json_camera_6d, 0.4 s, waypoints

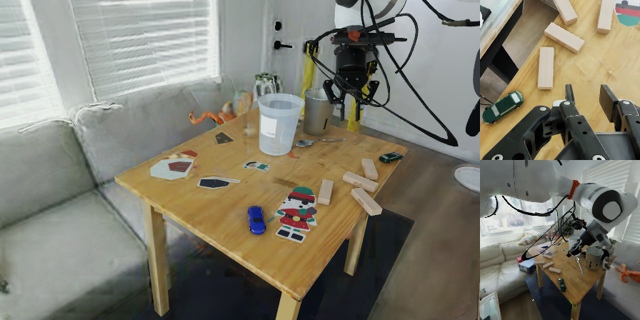R 278 -113 777, -6 99 -15, -99 -4 13, 34. Camera 420, 0 -85 -52
{"arm": {"position": [0.278, -0.113, 0.777], "rotation": [-0.120, -0.160, -0.980, -0.991, -0.045, 0.129], "gripper": 0.034}}

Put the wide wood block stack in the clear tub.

{"arm": {"position": [0.329, -0.051, 0.779], "rotation": [-0.106, -0.296, -0.949, -0.987, -0.087, 0.137], "gripper": 0.033}}
